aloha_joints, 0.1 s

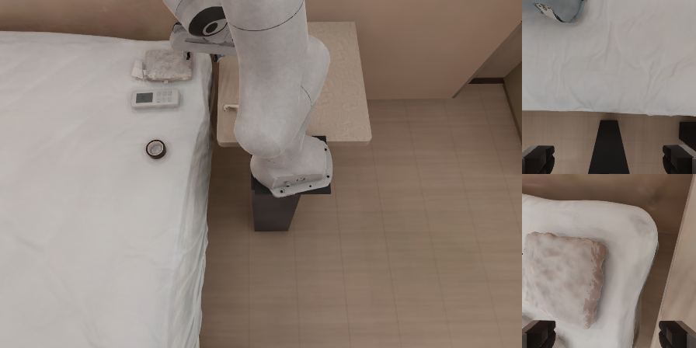R joints -28 13 -27 -153 87 154 -16, 211 -646 123, 41 3 -91, -88 -22 -41, 75. L joints 0 -39 1 -160 0 119 44, 320 331 361, -2 0 -100, 3 -100 0, 78. Camera 47 38 936, -1 -36 -93, -100 1 0
[0.006, -0.684, 0.014, -2.784, 0.007, 2.076, 0.770, 1.00, -0.496, 0.228, -0.472, -2.673, 1.525, 2.679, -0.280, 0.96]

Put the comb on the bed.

[0.006, -0.684, 0.014, -2.784, 0.007, 2.076, 0.770, 1.00, -0.491, 0.146, -0.502, -2.768, 1.336, 2.704, -0.379, 1.00]
